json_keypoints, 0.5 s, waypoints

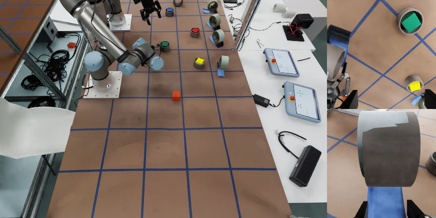R 320 -230 106, -23 75 -62, 92 37 11, 54. L 374 -82 300, 34 -24 -91, 73 68 9, 88. Camera 430 -1154 989, -1 50 -86, 100 0 -1
{"right": {"points": [347.6, -320.2, 180.3, 286.2, -244.1, 101.6, 354.2, -216.5, 109.9]}, "left": {"points": [333.3, -52.9, 409.2, 413.2, -44.7, 304.9, 334.3, -118.4, 295.0]}}

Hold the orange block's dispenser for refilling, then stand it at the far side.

{"right": {"points": [345.9, -320.8, 182.4, 306.4, -233.6, 108.2, 338.0, -223.0, 111.3]}, "left": {"points": [334.9, -55.0, 407.8, 414.0, -47.8, 302.9, 333.5, -119.2, 293.0]}}
